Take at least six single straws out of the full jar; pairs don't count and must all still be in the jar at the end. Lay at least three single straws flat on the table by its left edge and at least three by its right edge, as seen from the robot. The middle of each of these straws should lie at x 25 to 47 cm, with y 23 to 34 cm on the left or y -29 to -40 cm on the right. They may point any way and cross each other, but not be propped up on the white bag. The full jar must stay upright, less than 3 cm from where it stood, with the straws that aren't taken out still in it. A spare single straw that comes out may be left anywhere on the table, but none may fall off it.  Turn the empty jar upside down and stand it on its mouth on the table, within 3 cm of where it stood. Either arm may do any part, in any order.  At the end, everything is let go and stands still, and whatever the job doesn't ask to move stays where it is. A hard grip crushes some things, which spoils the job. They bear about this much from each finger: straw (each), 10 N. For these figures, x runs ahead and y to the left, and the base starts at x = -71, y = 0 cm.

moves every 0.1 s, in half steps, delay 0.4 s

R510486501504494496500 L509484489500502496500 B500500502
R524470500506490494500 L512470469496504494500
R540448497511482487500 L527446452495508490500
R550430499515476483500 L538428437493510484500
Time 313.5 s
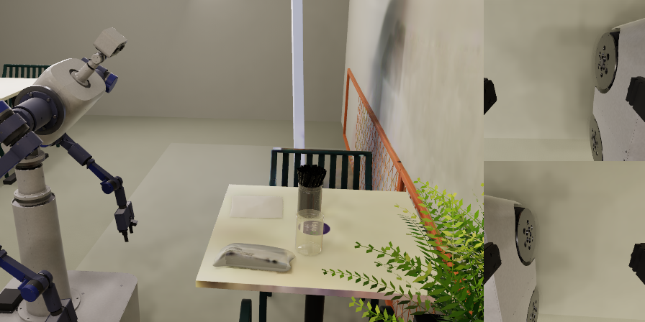C520 R353804607517599501494502400082e269681604 L361806812512599498494499400082e283679823

R552424498515474483500 L540422433493512482500
R554424498517474483500 L540422435493512484500
R554424498517474481500 L542422435493510484500
R554422498515474481500 L542422435493510484500
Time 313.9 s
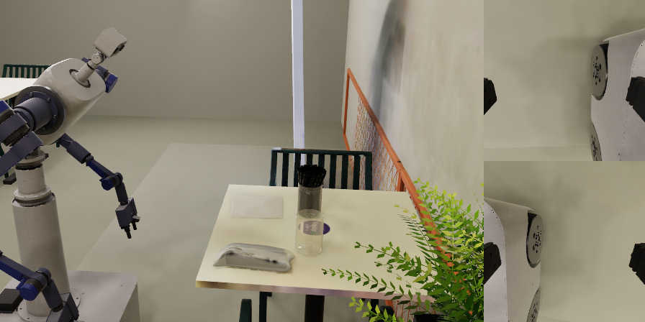C520 R358796608523597510504510401082e268678593 L368797806519598496488498401082e281678823

R554424500515474483500 L542422435493512484500
R554424500517474483500 L542420435493512484500
R554424498517474483500 L542420435493512484500
R554424498517476483500 L544422435493512482500
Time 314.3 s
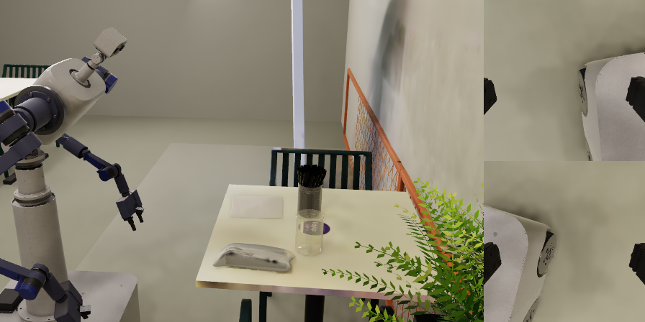C520 R369780608531591528525520405082e272670569 L378780794532594490478497402082e278675821

R552422500517476483500 L544422435493510482500
R552422500517476483500 L544420435493510484500
R554424500517476483500 L544420437493512484500
R554424500517476483500 L546420437493512484500
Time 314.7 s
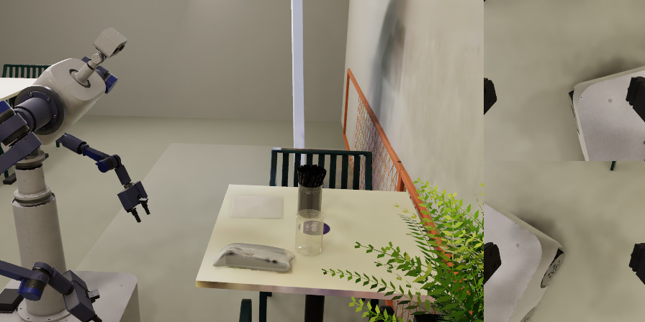C520 R380763609535582546546527416082e282662549 L388763781542589482468497405082e277674820

R554422500517474483500 L546420437493512484460
R554422500517474483500 L546420437493512482460
R556422500517476481500 L546420437493512482460
R554422500517476481500 L546418437491512485465
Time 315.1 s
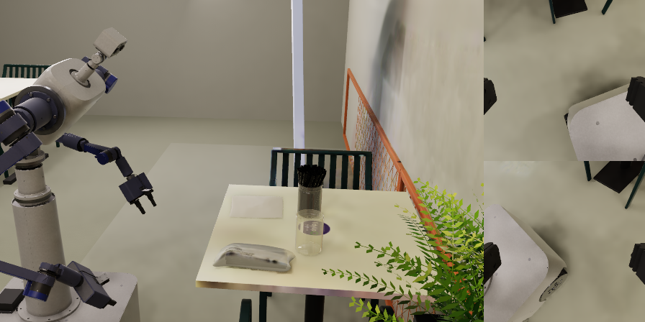C520 R390747609535570562565530430082e291657539 L398747768551582475459498409082e279676818

R554422500517476483500 L548418437491512485478
R556422500517474483500 L548418437493512482489
R554422500517474481500 L548418437493512482495
R554420500517476481500 L548418437493512482500
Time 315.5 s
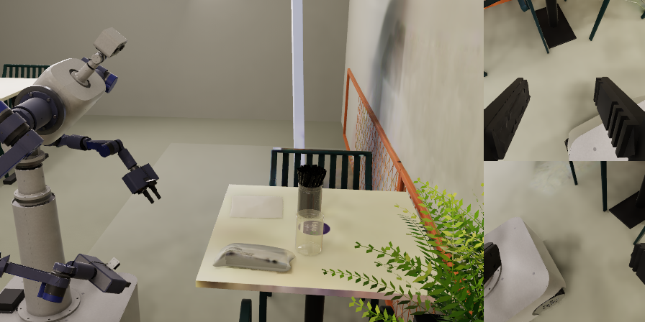C520 R401731610530557577580528448082e299660537 L408730756559574466450501414034e286681816

R554422502517476483500 L548418437493512482500
R554422502517474481500 L546418437493512484500
R554420502517474481500 L546416437491512485500
R554420502517474483500 L548416435491514483500
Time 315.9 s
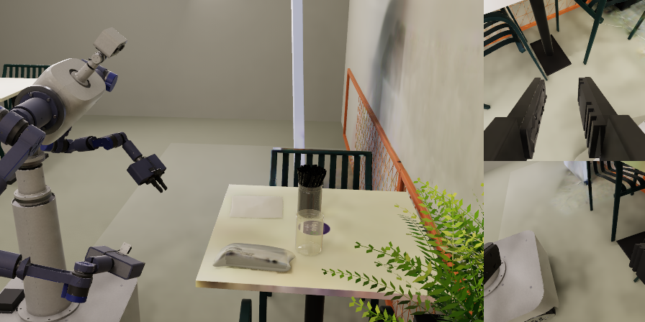C520 R412714609521543588592522468082e313664536 L419713744564564458442505419020e297689812

R554420502517474481500 L548416437493514482500
R556420504517474481500 L548416437493512482500
R544438503513480485500 L537432449493510488500
R534452504509486489500 L525450462495508492500
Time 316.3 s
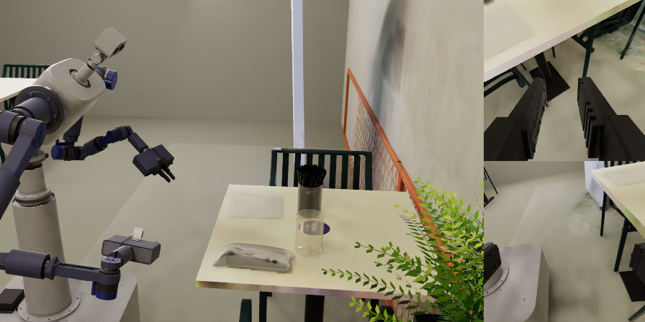C520 R422698609508529595598513488082e331668538 L430696731568553449436510424019e311695806

R516476503504492494500 L511474477496504496500
R506492504 L499492490
L496500496
L496500496
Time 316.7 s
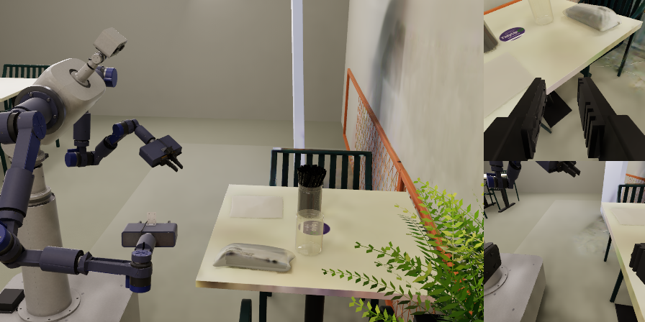C520 R432683610494518598600502505082e349671543 L439681721569544442431515429019e327699801

L496500494
L496500496
hold
hold
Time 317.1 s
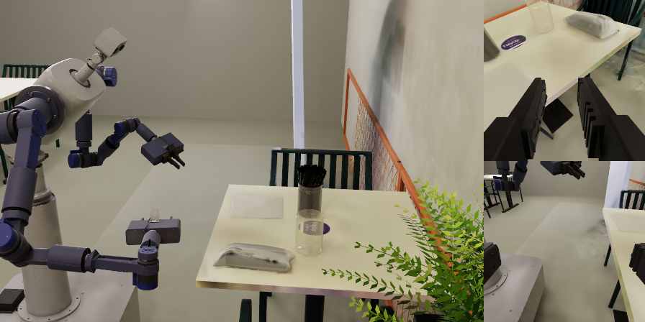C520 R433681610492517598600499508082e353671545 L440678719569542441431516430019e330700800

B505499502
B510499503
B515498503
B518497503
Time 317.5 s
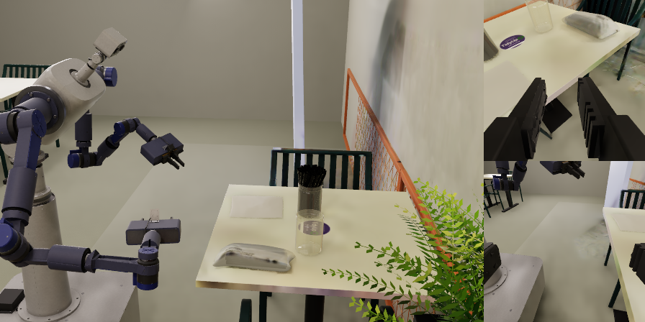C520 R433681610492517598600499508082e353671545 L440678719569542441430515430019e330699800

B519497504
B519496504
B519496505
B519496505
B519496504
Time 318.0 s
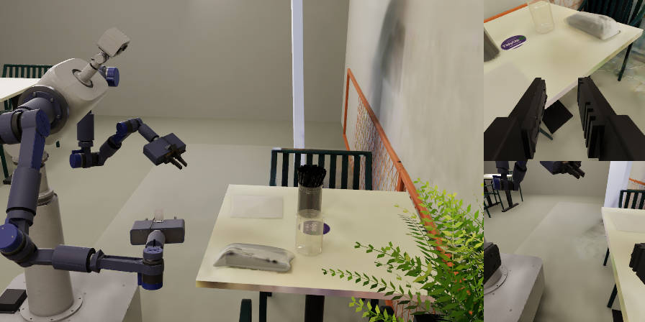C520 R437681610492517598600499508082e357671544 L443678719569542441431515429019e333699799

B519496504
B519496504
B519496504
B519497505
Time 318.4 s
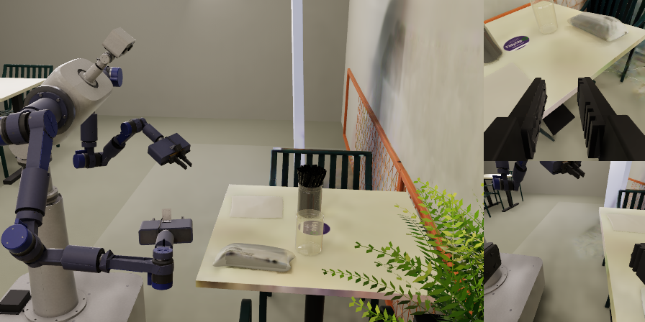C520 R442681610491517598600499509082e363671544 L448678719570542442431515429019e337699799

B518497505
B518497505
B518496505
B519496504
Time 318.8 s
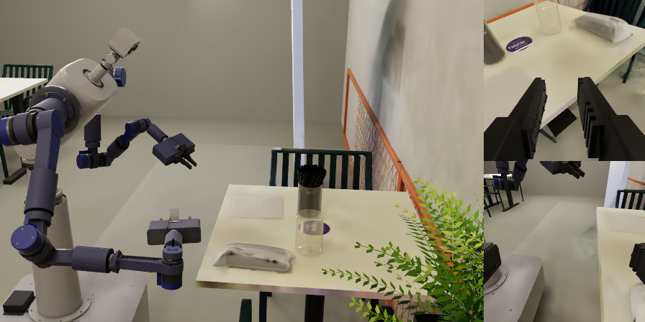C520 R448681610491517598600499510082e369671543 L453678719570542442432515428019e341699798

B519496504
B519496504
B519496504
B519496505
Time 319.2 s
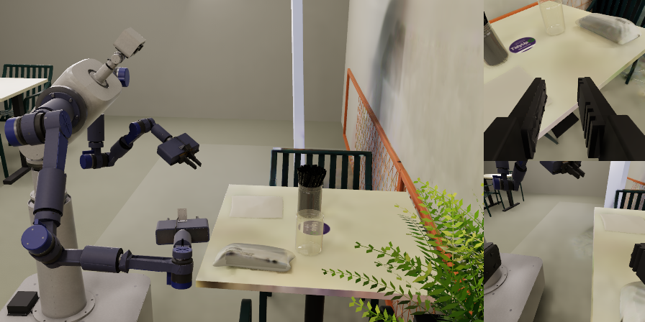C520 R454681611490517598599499511082e375671543 L457678720570542443433515428019e345699797

B519496505
B519496505
B519496504
B518496504
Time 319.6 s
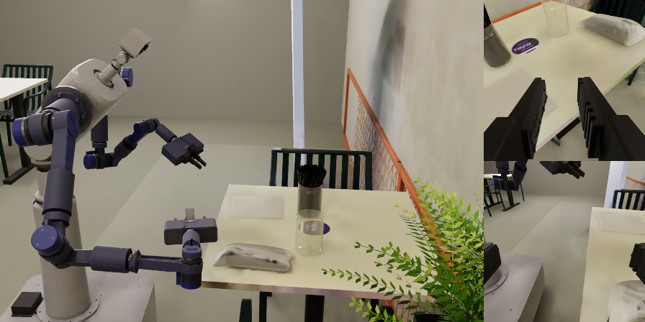C520 R459681611489517598599499511082e381671542 L462678720571542443433515427019e349699796

B518496504
B518497504
B519497505
B519497505
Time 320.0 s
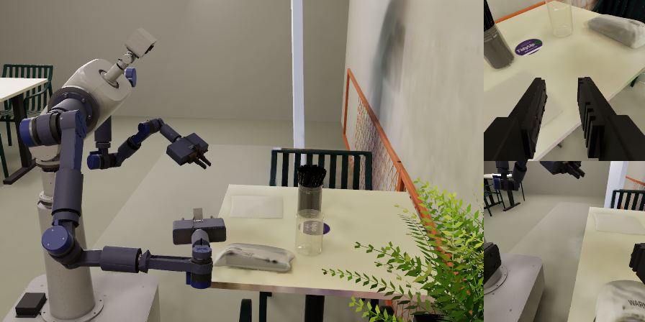C520 R465681611488517598599499512082e387671542 L467678720571542444434515427019e353699796

B519496505
B519496504
B519496504
B519496504
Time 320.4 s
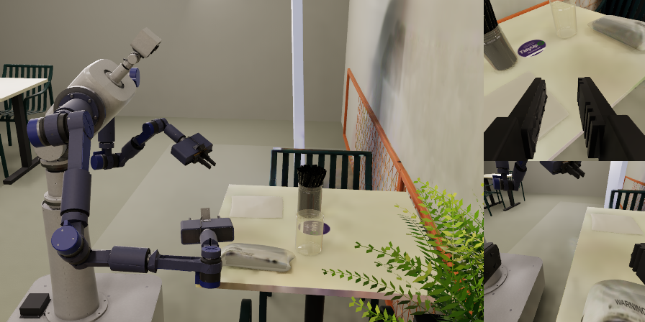C520 R470681612487517598599499513082e393671542 L471678720572542444434515426019e357699795

B519496504
B519496505
B518496505
B518496504
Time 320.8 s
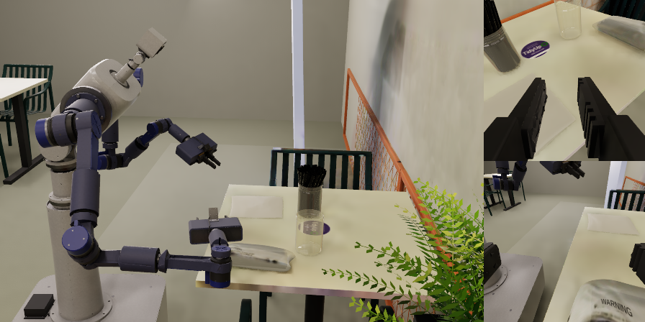C520 R476681612486517598599499514082e400671542 L476678721572542445435515426019e361699795

B518496504
B519496504
B519496504
B519496505
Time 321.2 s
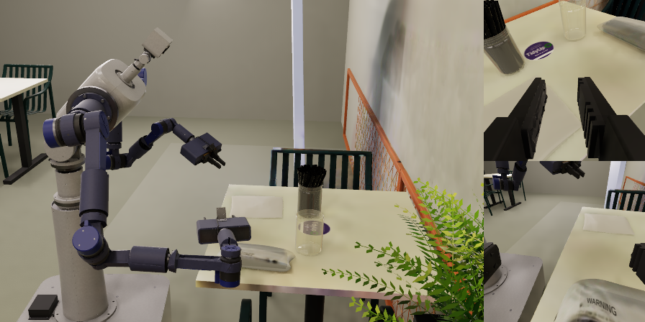C520 R481681612486517598599499515082e406671541 L481678721573542446436515425019e365699794

B519496505
B519497504
B519497504
B519497504
